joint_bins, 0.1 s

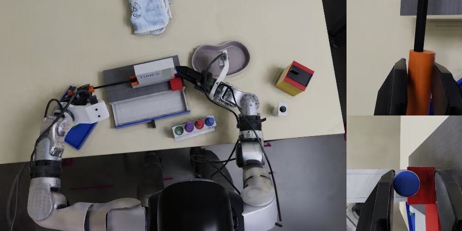R joints -41 -12 -6 38 84 59 9, 370 -5 75, 55 83 -11, 1 -13 -99, 28. L joints -15 78 -17 7 -2 -11 -33, 332 257 74, 70 -29 -65, -70 -9 -71, 18. Camera 114 31 921, 15 -1 -99, -7 -100 0

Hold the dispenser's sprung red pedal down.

128 128 128 128 128 128 128 90 128 128 128 128 128 128 128 0
